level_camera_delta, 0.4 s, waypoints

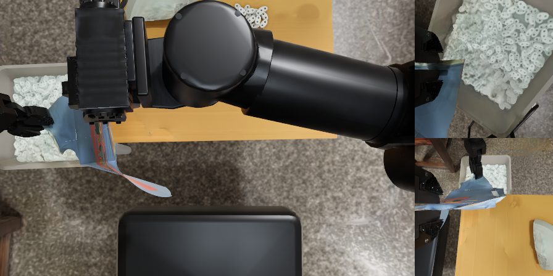R -159 576 82, -26 97 1, 96 26 5, 9. L -404 920 71, 34 94 -8, 80 -24 55, 9. Camera 907, -1 100 4, 100 1 0

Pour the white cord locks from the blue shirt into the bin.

R543510505500500500491 L514476502500499517491
